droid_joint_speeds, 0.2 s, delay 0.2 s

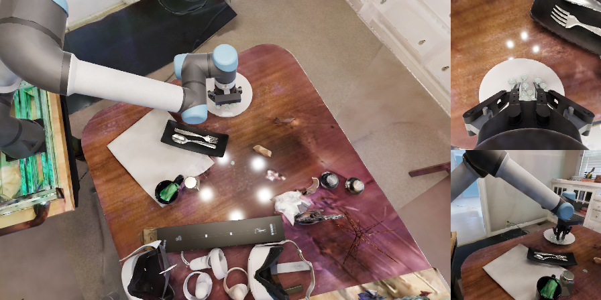R joints -194 -38 71 -123 -90 85, 771 -48 44, 0 0 -100, -99 15 1, 30. Camera 637 -489 948, 8 26 -96, 96 -29 0

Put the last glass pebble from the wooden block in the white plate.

[0.00, -0.01, 0.01, 0.00, 0.00, 0.00, 0.65]
